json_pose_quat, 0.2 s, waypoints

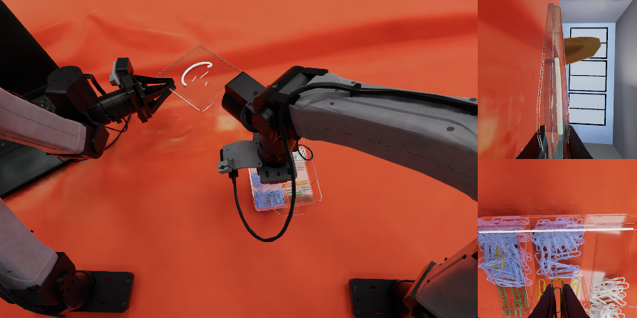R 239 -59 65, -1 -2 -100, 99 14 -1, 7. L 422 171 114, 55 -83 -10, 6 -8 100, 14. Camera 50 -4 565, 39 2 -92, 3 -100 -1
{"right": {"position": [0.239, -0.059, 0.065], "rotation": [0.003, 0.655, 0.756, -0.008], "gripper": 0.007}, "left": {"position": [0.422, 0.171, 0.114], "rotation": [0.645, 0.708, 0.216, 0.189], "gripper": 0.014}}

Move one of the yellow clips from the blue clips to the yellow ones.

{"right": {"position": [0.240, -0.058, 0.070], "rotation": [0.004, 0.652, 0.758, -0.003], "gripper": 0.004}, "left": {"gripper": 0.008}}
